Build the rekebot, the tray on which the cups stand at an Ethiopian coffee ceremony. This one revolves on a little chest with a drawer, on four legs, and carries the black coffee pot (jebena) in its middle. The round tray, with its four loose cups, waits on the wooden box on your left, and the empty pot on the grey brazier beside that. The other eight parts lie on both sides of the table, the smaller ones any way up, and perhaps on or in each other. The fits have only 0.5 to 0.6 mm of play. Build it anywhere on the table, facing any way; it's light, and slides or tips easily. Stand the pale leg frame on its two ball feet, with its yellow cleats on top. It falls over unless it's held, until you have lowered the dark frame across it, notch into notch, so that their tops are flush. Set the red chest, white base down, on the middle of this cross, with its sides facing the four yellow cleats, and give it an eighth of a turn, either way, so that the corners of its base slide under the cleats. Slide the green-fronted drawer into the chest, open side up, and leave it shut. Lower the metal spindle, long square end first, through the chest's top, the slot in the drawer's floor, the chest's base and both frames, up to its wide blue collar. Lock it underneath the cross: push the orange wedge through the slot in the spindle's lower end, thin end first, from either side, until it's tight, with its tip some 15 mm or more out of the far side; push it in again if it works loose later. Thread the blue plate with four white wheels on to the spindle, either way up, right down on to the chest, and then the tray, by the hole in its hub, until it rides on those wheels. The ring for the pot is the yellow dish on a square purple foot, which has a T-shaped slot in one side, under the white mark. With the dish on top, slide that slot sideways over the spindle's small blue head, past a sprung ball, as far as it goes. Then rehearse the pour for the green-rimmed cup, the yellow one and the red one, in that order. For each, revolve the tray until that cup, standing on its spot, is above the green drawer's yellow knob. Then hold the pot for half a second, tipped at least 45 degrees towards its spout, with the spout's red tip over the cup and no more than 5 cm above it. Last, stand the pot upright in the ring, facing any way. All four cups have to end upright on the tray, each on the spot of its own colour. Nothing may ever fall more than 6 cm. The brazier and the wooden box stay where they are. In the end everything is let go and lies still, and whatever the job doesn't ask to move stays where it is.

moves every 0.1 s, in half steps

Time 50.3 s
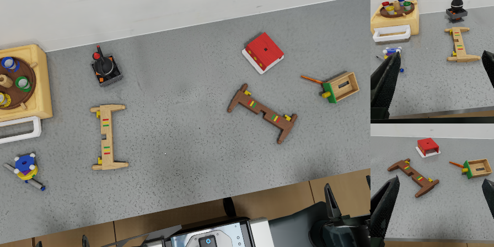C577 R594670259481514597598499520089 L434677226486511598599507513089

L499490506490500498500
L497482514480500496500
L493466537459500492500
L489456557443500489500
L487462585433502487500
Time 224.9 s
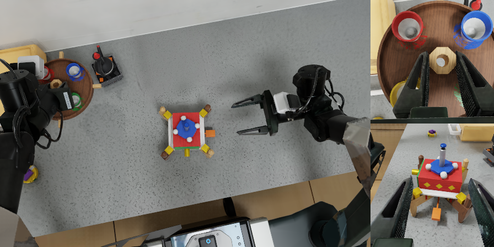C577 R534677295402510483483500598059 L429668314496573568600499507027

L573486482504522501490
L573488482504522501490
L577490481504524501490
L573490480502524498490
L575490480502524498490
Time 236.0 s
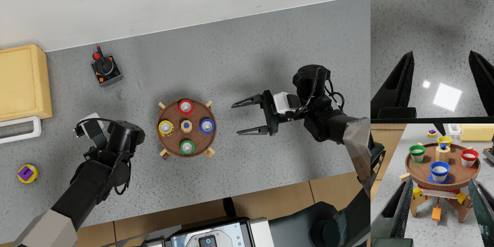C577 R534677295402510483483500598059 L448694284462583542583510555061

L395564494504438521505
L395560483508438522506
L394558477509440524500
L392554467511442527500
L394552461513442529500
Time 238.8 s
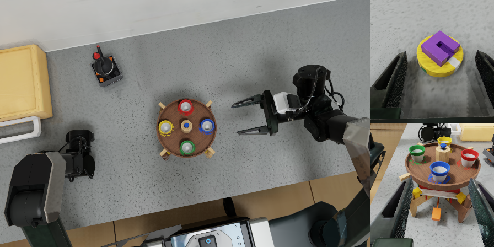C577 R534677295402510483483500598059 L390720265407535491490499600074

L485512495
L487512495498500500500
L490508498
L490506498
L488506498
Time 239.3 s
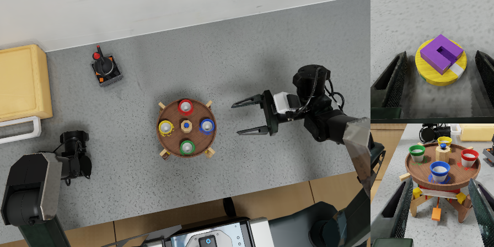C577 R534677295402510483483500598059 L387722265406534491490499600074

L491506496
L495504497
hold
L498502500500500500460
L500502500500500500460
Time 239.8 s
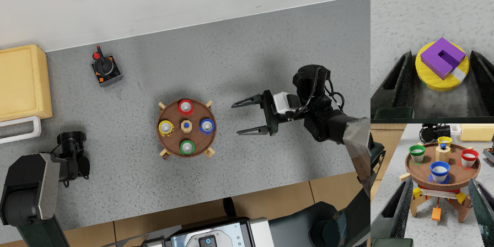C577 R534677295402510483483500598059 L386722264406534491490499600058

L500502500500500500460
L500502500498500500460
L500502500500500500460
L500502500500500498460
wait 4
L502488502
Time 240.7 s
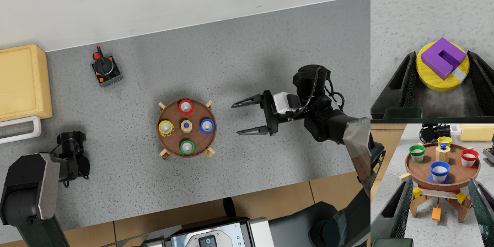C577 R534677295402510483483500598059 L386722264407534491490499600053

L501476504504500501490
L503460505509498498490
L503446507515498495490
L511448518532496482490
L518460524546494472490
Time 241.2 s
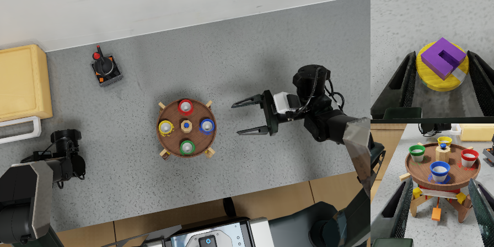C577 R534677295402510483483500598059 L388717266412547495487487598053

L526468525554492466490
L531472527558490463490
L537468528557490458490
L541462529556490456490
L545464529556488456490
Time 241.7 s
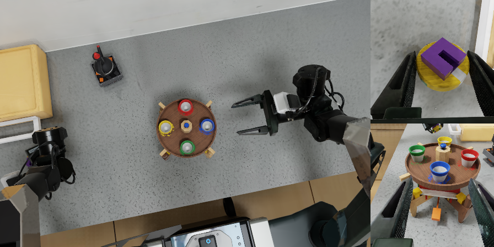C577 R534677295402510483483500598059 L398711274436575518466451580053

L549470530554488454490
L555492531550492451490
L554506535550492451490
L559516530547494448490
L564518527543496447490
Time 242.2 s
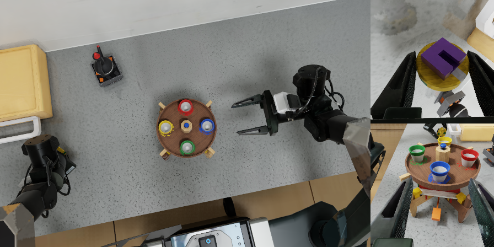C577 R534677295402510483483500598059 L413712283473582551434446552053

L565510521539498447490
L566500517538500444490
L551504508527500456490
L538510503518502469490
L521518498509500484490
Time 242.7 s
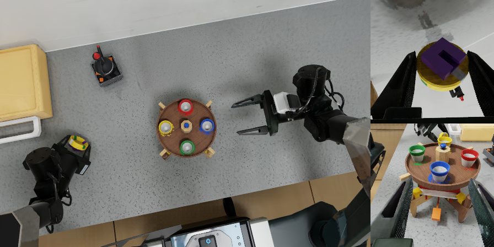C577 R534677295402510483483500598059 L427713287505570572416463541053

L505520497
L498512498
L498504500
hold
hold
L498502500
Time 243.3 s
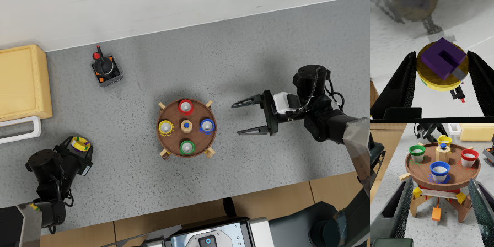C577 R534677295402510483483500598059 L428715287505569572416464540053

L498506500500500502490
L498514498
L498516498
L498514498
L498510500
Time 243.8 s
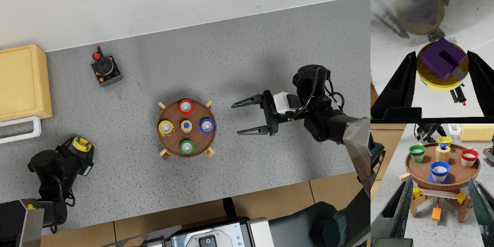C577 R534677295402510483483500598059 L428718287505569572416465541053

L498508500
L498506500
hold
hold
hold
hold
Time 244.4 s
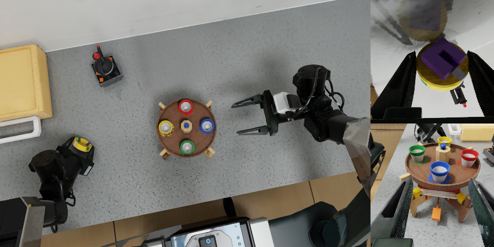C577 R534677295402510483483500598059 L428719287505569572416465541053

L498500500500500502515
L500500500500500500515
L500500500500500500513
hold
hold
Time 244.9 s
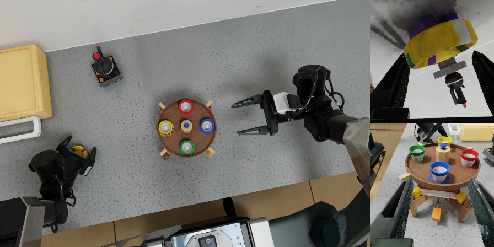C577 R534677295402510483483500598059 L427719287505569572416464540067

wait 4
L501492496
L500486492
L500474482
L497464475
L496458469
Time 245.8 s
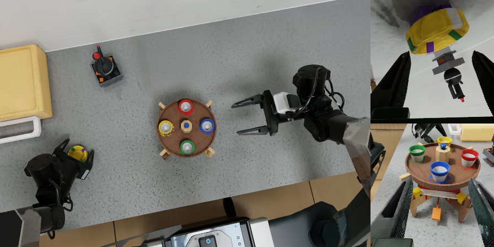C577 R534677295402510483483500598059 L427714283504570572416464540067

L498456469
L499464475
L499474484
L500488492
L501496496
